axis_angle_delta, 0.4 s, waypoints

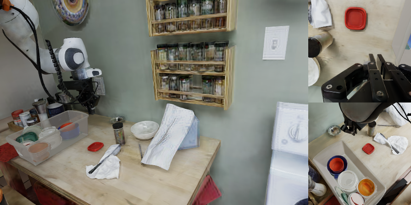R 519 153 154, 1 -2 -100, -14 99 -2, 11. Camera -62 -609 514, 78 52 -35, 53 -85 -9

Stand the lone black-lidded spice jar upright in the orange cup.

position: 2.6 -14.6 0.2; rotation: 0.54 0.26 0.80 1.9; gripper: 1.2
